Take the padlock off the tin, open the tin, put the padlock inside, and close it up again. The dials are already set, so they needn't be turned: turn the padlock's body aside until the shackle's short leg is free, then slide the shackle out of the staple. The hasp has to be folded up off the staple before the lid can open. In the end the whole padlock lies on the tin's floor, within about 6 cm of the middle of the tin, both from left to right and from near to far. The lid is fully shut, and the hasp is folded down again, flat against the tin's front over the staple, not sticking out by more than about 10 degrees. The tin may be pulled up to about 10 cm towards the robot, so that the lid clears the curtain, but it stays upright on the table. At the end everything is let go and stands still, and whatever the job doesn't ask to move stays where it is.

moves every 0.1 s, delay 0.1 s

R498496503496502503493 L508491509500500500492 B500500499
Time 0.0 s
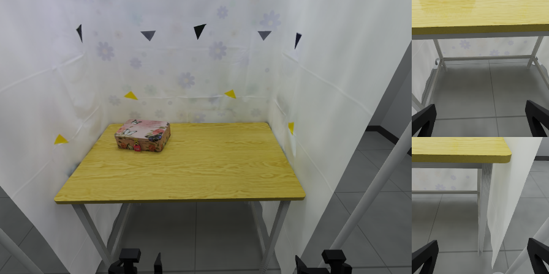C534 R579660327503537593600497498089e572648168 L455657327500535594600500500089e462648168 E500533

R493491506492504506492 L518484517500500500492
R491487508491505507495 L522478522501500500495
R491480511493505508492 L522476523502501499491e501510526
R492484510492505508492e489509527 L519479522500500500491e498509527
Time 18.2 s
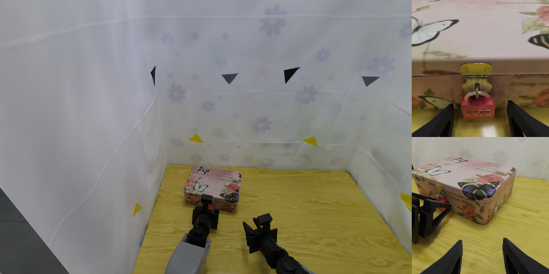C533 R537674367469524592595501532040e607651222 L501691396521537591597500477051e461656243 E500533

L500498501500500500482
L500498501500500500482
L501497501500500500483
L501497501500500500490
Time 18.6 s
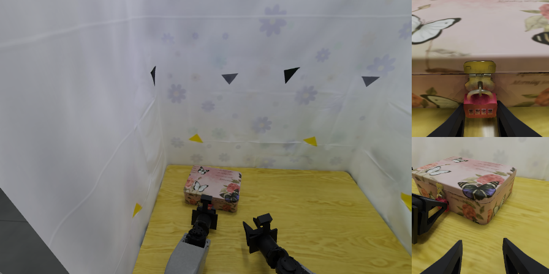C533 R537674367469524592595501532040e607651222 L501691396521537591597500477031e461656243 E500533

L500497501500500500491
L500498501500500500491
L500498501
L500497501
L500498500
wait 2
L501498499499499495490
L502497498497497490490
L501497497497496487490
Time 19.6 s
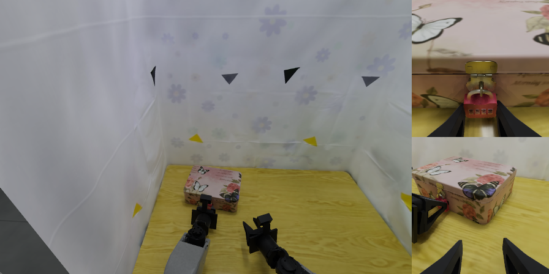C533 R537674367469524592595501532040e607651222 L500691396522537590598497478031e461656243 E500533

L505498496497496488490
L506500495496497488490
L505500496496497487490e504499496
L504499497496496487490e502499497
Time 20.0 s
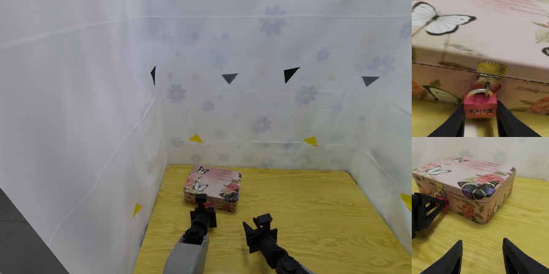C533 R537674367469524592595501532040e607651222 L501691395523538590596479484031e465656241 E500533

L503499497496496489490
L503497497497497489490
L502498496496497488490
L505499495495497488490
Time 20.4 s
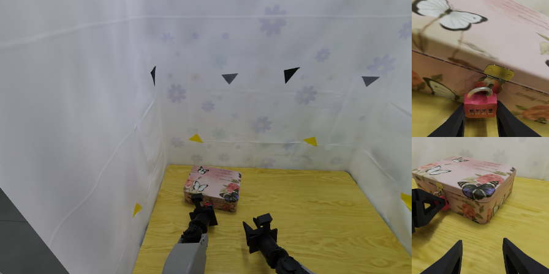C533 R537674367469524592595501532040e607651222 L501690395524538589593463491031e467656241 E500533

L506498495495497488490e500500497
L505497496496497488490e497500498
L504497496496498489490
L499496497496497489490
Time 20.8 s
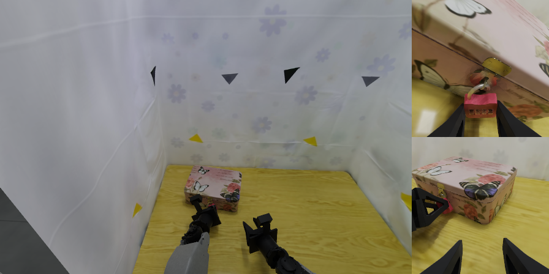C533 R537674367469524592595501532040e607651222 L504690393528540587585447497031e469656240 E500533

L500496497495496488490
L505497496495497488490e499499498
L507496495495498488490e495500499
L504496496495499489490
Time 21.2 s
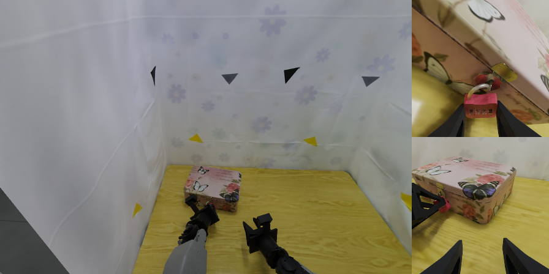C533 R537674367469524592595501532040e607651222 L504689393530541586575434506031e471656239 E500533

L496496498495497489490
L496495499497498493490
L500495499e486500501
L501496498e480501501
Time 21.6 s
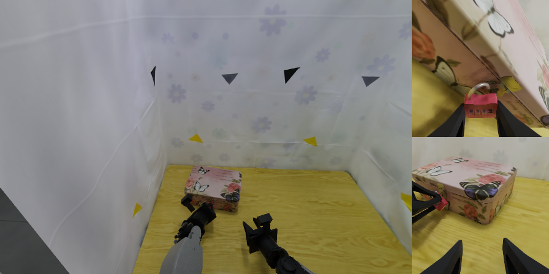C533 R537674367469524592595501532040e607651222 L502687393532542585567426511031e471656239 E500533

L496497500
L484495503
L488495500
L493495497e485500497
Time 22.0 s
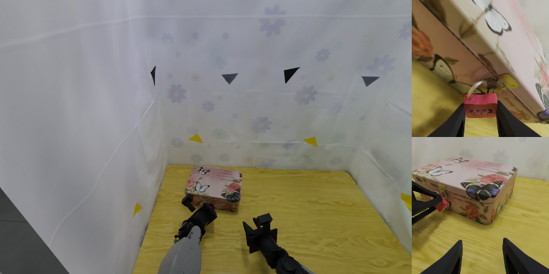C533 R537674367469524592595501532040e607651222 L502686392534542584567426511031e466656239 E500533

L493497495e484501496
L493500495
L492500497
L497500498
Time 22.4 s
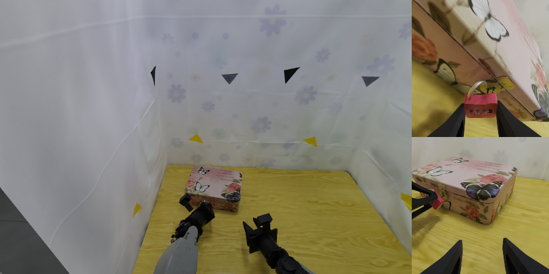C533 R537674367469524592595501532040e607651222 L500685391534542584566426510031e462657239 E500533

hold
hold
hold
L491495493500498503490
L482491485500497506490
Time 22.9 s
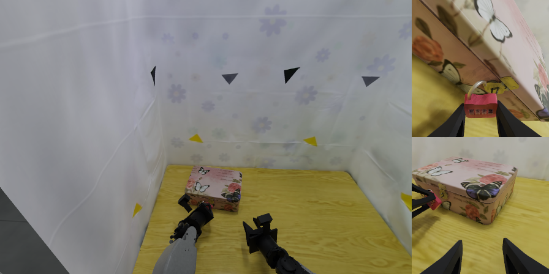C533 R537674367469524592595501532040e607651222 L499685391533542584567427511031e461657238 E500533

L473486486500496509490
L467486491499496510490
R487502503501506500500 L464485500499496510490
R473506507503511500500 L467480506501497509490
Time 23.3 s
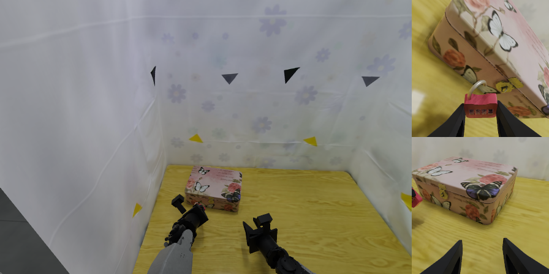C533 R537674367470524593595500530040e606652222 L489681386523547585574435516031e458658233 E500533

R461507507503511502500 L472482507501497509490
R453506505503510503500 L472483507500497509490
R462505509503512502500 L470483507500497509490
R464505510503512502500 L471482507500497508490
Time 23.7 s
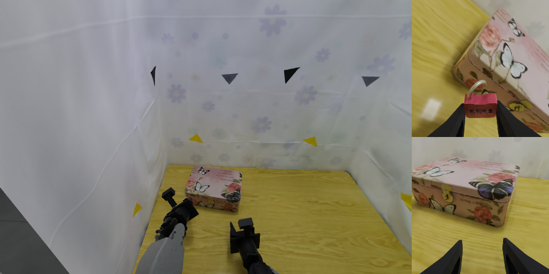C533 R524678369485520597599499516040e590656224 L478675388514549586581444519031e453658235 E500533

R464505510503512502500 L470481507500496509490
R463504510503512501500 L471482507500496509490
R462505508503510501500 L474483507500497508490
R473502505502506502500e460499504 L482488505500499505490
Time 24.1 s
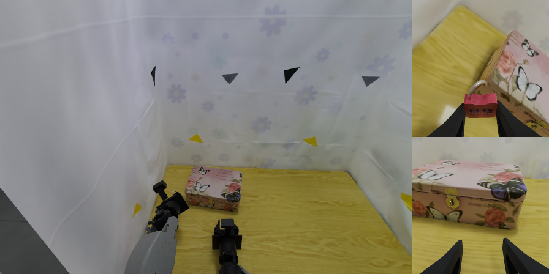C533 R513682373503516599600498498040e572658228 L467669391503550587585453523031e449657237 E500533

R480501505501505502500e466498503 L491493503
R483502503501506501500 L499497501
R485505503501506500500 L501499500
R486503503501505500500
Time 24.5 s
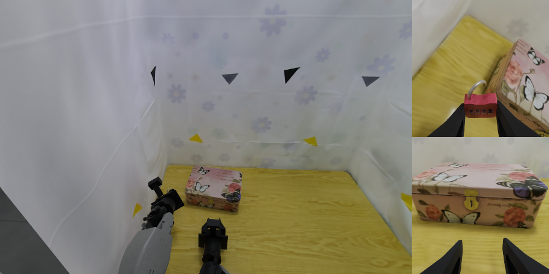C533 R505683374510513599600500490040e559658231 L463667392501550587587456524031e447656238 E500533

R488498504501504501500
R489498503501503501500
R491498502501503501500
R492501502
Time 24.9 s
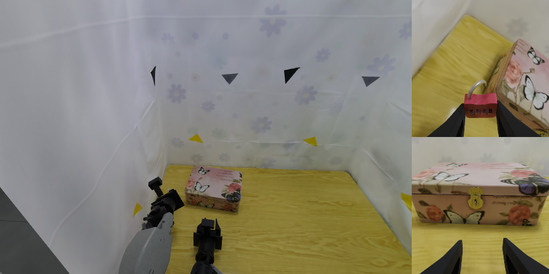C533 R502684376515512598599500484040e553657233 L463667392501550587587457524031e447656238 E500533

R491500502500502500500
R492499502501502500500e484496501
R494498501e487497499
R494499499
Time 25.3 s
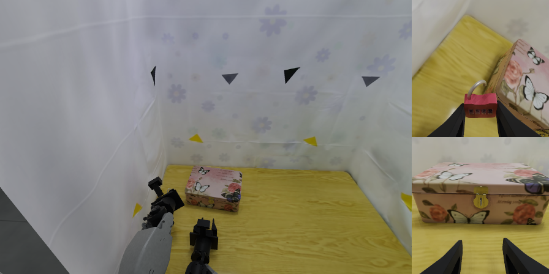C533 R499684376517511598598500482040e549656234 L463667392501550587587457524031e447656238 E500533

hold
hold
hold
hold
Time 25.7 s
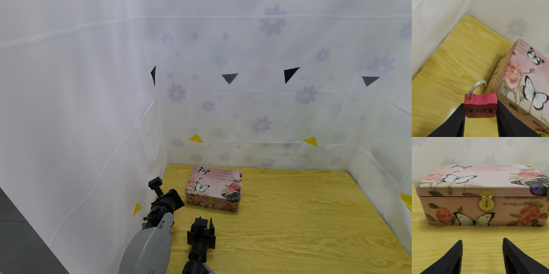C533 R497684376517511598598501482040e547656235 L463667392501550587587457524031e447656238 E500533

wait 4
R504500514
R508501528
R508500527
R506491528
R501492525
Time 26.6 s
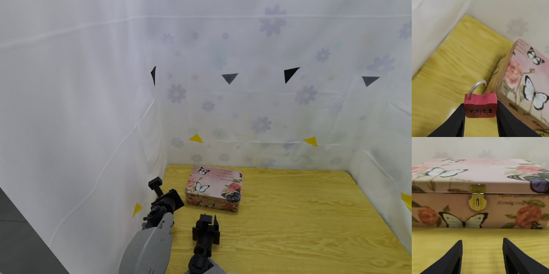C533 R502687384519511598598499481040e547655240 L463667392501550587587457524031e447656238 E500533

R501498522500501501500
R501497518
R499496511
R499495510e504495512
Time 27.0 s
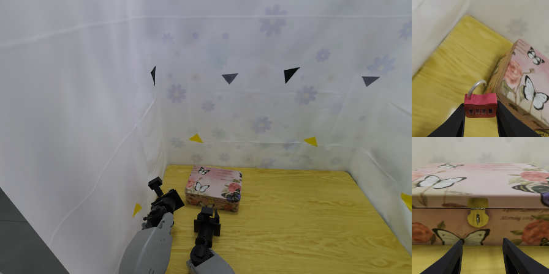C533 R503686391519511598598500481040e545652246 L463667392501550587587457524031e447656238 E500533

R499496510e504495513
R501495512
R501495508
R500497507
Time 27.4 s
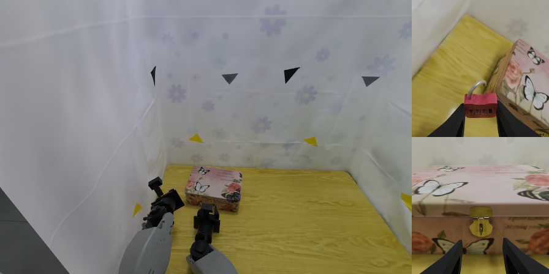C533 R503686394519511598598501481040e546651250 L463667392501550587587457524031e447656238 E500533

R499498507
R500497509
R500495509
R499495506
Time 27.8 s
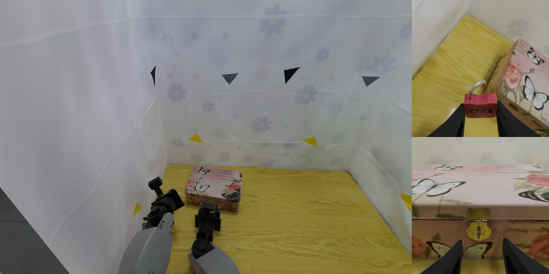C533 R504687396519511598598500481040e546650252 L463667392501550587587457524031e447656238 E500533

R498496503e504497505
R497496501e504498504
R499495502
R500496502
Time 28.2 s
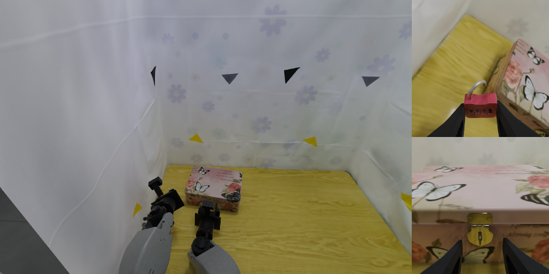C533 R503686397519511598598501481040e546650253 L463667392501550587587457524031e447656238 E500533

R500497502
R499496501
R499497501
hold
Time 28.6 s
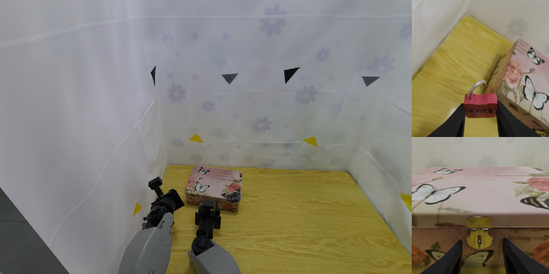C533 R504686397519511598598501481040e546650254 L463667392501550587587457524031e447656238 E500533

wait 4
R499497501
R497495501
R498495501500500500495
R498497500500499500495
R499498501500499499495
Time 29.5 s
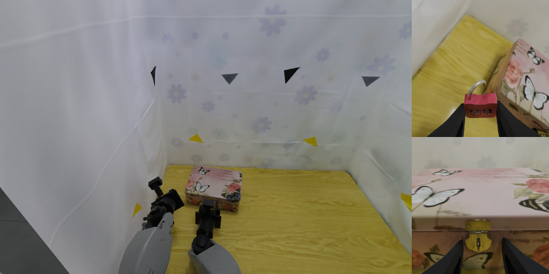C533 R504685398520511597598501480037e546650254 L463667392501550587587457524031e447656238 E500533

R498498500499500499495
R498498500499500500495
R498499500500499500495
R500499500500500500495
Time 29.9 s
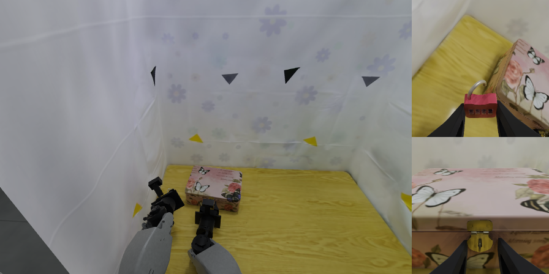C533 R504685398519511597598501481029e546650254 L463667392501550587587457524031e447656238 E500533

R500499500500500500495
R500499500500500500495
R501499500500500500495
R500499500500500500495
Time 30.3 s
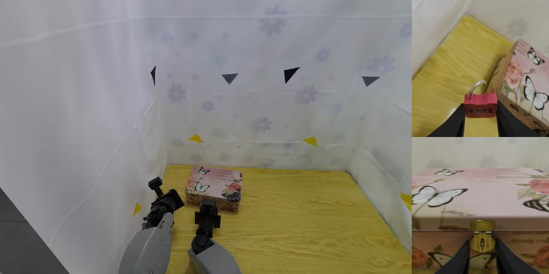C533 R503685398519511598598501481025e546650254 L463667392501550587587457524031e447656238 E500533

R500499500500500500495
R500499500500500500509
hold
hold
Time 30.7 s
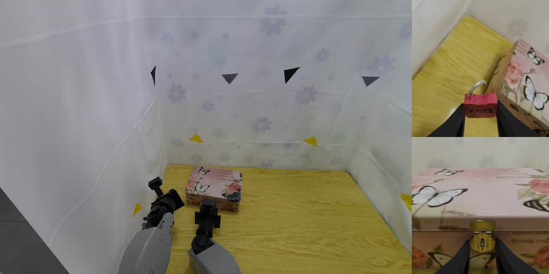C533 R503685398519511598598501481025e546650254 L463667392501550587587457524031e447656238 E500533

hold
R500497499493500501500
R500495497486500502500
R497494496483499503500
R498494496485499504500
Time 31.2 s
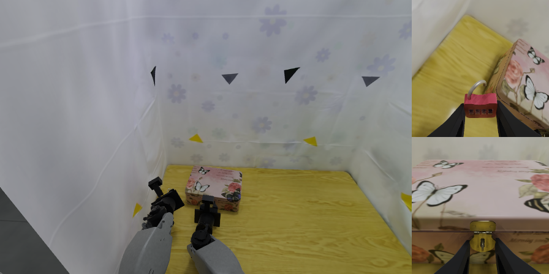C533 R503685397519524595598499481025e546650253 L463667392501550587587457524031e447656238 E500533

R497495496485500504500
R497495497484500504500
R496494497484500504500e496495506
R496494497484500504500e495494508
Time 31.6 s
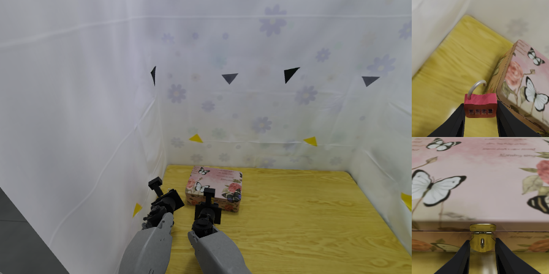C533 R503685396517546587598500481025e545650253 L463667392501550587587457524031e447656238 E500533

R498495498483500503500
R497495499483499503500
R496494499484500503500
R496494498484500504500
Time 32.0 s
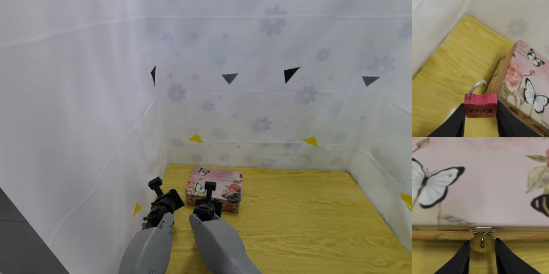C533 R503685394514567573598499481025e542648256 L463667392501550587587457524031e447656238 E500533

R496488499491500503500
R496481501
R498475502e504498503
R498470502502500500500e505498503
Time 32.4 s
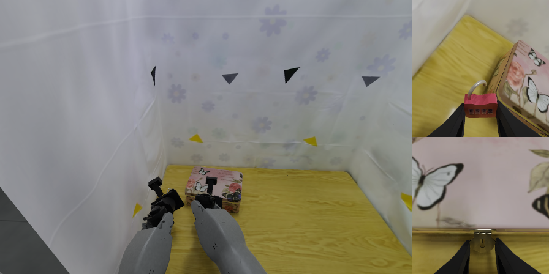C533 R503682393513575564598500481025e539646259 L463667392501550587587457524031e447656238 E500533

R500461508507499499500
R501456511510499499500
R502453516510499499500
R503451521510500499500
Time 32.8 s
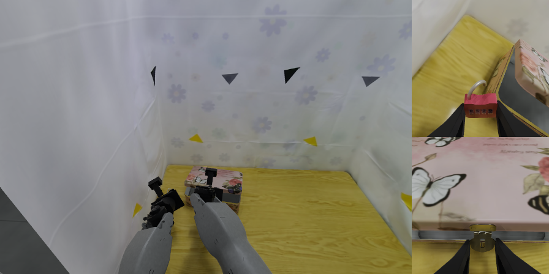C533 R503669396513571570598500481025e540645260 L463667392501550587587457524031e447656238 E500533

R504449527509500499500
R504448531507500499500
R505453534505500500500
R504457535505500500500
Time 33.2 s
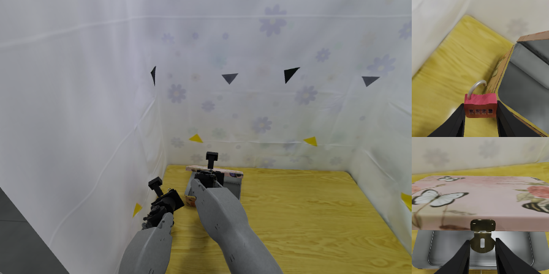C533 R504653405515564576598499481025e541641268 L463667392501550587587457524031e447656238 E500533

R505463537503500500500
R505467537
R503474530
R502482520
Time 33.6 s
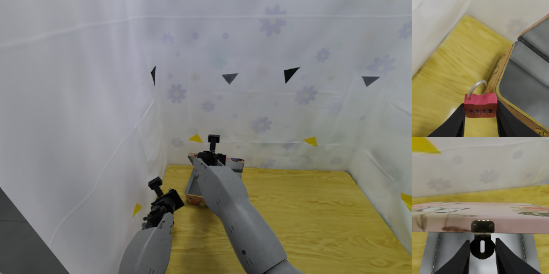C533 R507642418515562577598499481025e541634278 L463667392501550587587457524031e447656238 E500533

R500488512
R500491510
R499491509e507492510
R500491509e508492510
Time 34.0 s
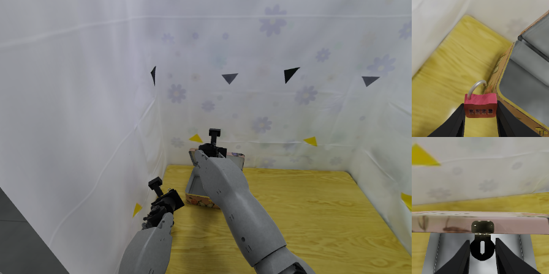C533 R508640422515562577598499481025e541630283 L463667392501550587587457524031e447656238 E500533

R502490510
R503490510
R501492507
R500493504
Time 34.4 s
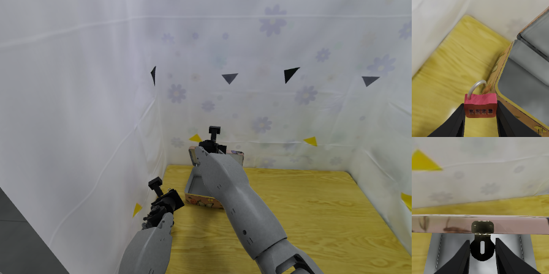C533 R507639425515562577598499482025e542628286 L463667392501550587587457524031e447656238 E500533

R500494502
R500494502
R500494502
R500494502
R500494502
R500495502
R500495501
R500496501
R500497500
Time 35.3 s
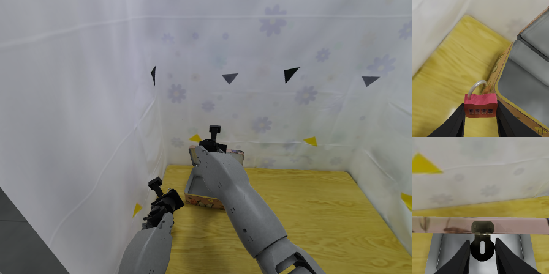C533 R507638425515562577598500482025e542627286 L463667392501550587587457524031e447656238 E500533

R500497500
R500497500
hold
hold
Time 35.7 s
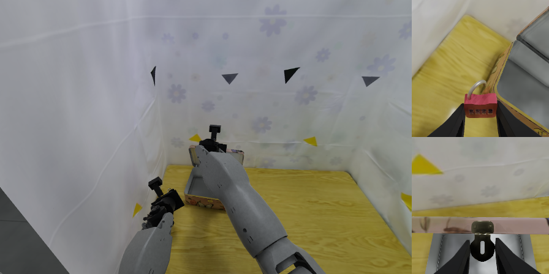C533 R507638425515562577598500482025e542627286 L463667392501550587587457524031e447656239 E500533

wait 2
R500499500500500500490 L510498511501503501490
L520497522502506502490
L524494527502507502490
L522492528502506502490
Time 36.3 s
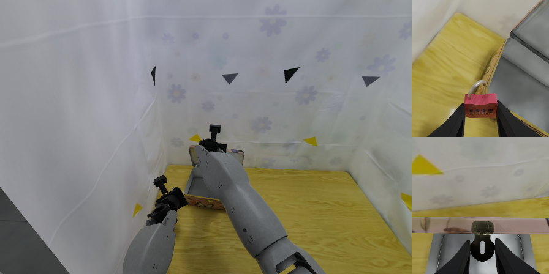C533 R507638425515562577598500482024e542627286 L468668396505549587589458519031e447655243 E500533

L522492529502507503490
Re507498503 L520493527502506503490
Re507498503 L522496527501507503490
R502498502 L523499528500508503490
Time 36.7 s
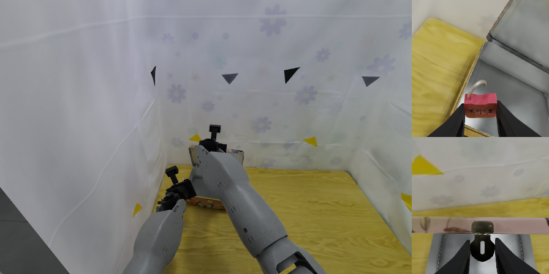C533 R507637425514561578598500482024e543627286 L477666406512548587592461509031e448652254 E500533

L519499524500506503490
L518503522499506505490
L521510522496508506490
L517510518496507505490
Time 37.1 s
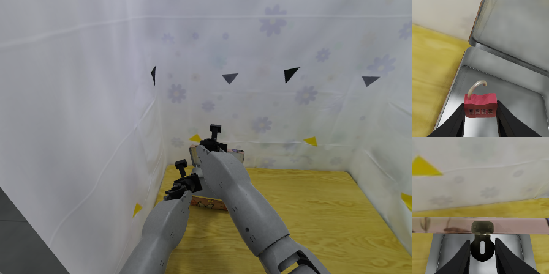C533 R508637426515561578598500482024e544627287 L485668415517549585594466500031e449647264 E500533

L517507518497507505490
L520511520496508506490
Re507499502 L515510514496505505490e511486521
Re507499502 L516507510495505506490
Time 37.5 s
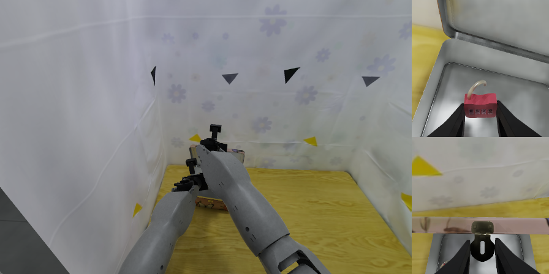C533 R508637426515561577598500481024e544627287 L492675422522557580596474492031e451641273 E500533

L521511507493507509490
L523519503490509512490
L521512503491508511490
L514504503495505507490
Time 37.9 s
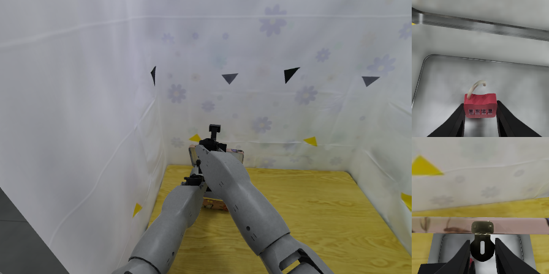C533 R507637426514561578598500482024e545626288 L499682423521568570598486485031e455636281 E500533

L510504503496503506490
L509507500495503506490
L509511498494504506490
L509506500496503504490
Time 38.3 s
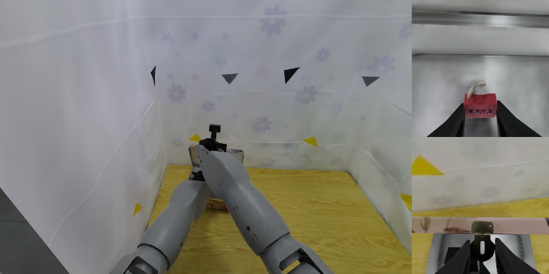C533 R507637426514561578598500482024e545626288 L503685423518575564598493480031e459631286 E500533

L507500501498502502490
L504501501498500501490
L502505500497499501490
L502507499496499501490e502492507
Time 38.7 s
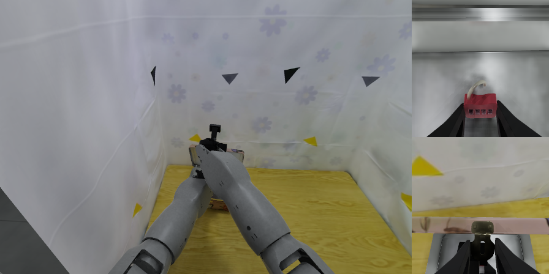C533 R507637426514561578598500481024e546626288 L505686423517577561598495478031e461629288 E500533

L503507499497499500490e501492507
L501502501498500500490
L497499502
Re505499501 L499498501
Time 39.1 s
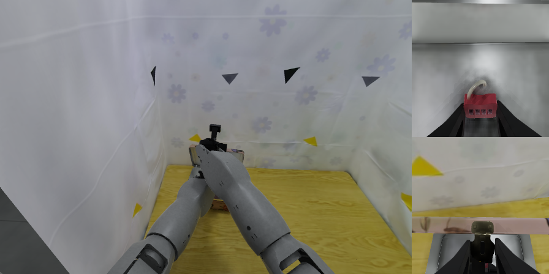C533 R507637426514561578598500481024e546626288 L507690422517580558598495479031e462627290 E500533

Re505499501 L500499500500500500519
L499500499500500500518
L500500499500500500515
hold
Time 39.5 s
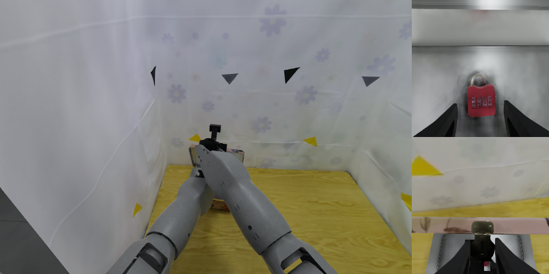C533 R508637426515561578598500481024e547626288 L507689423517580558598495479046e462627291 E500533

hold
hold
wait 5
L496488501505498497500
L492478501510497495500
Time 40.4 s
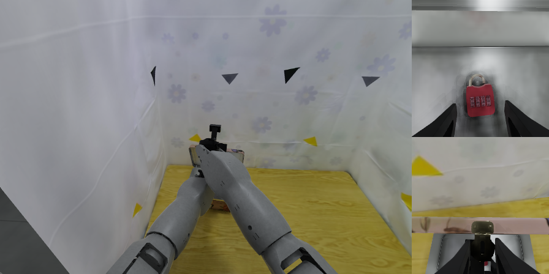C533 R508637426515561578598500481024e547626288 L507688423517579559598495479048e462627290 E500533

L484477500511493491500
L477483499509490488500
L476485498508489487500
L480485497509490487500
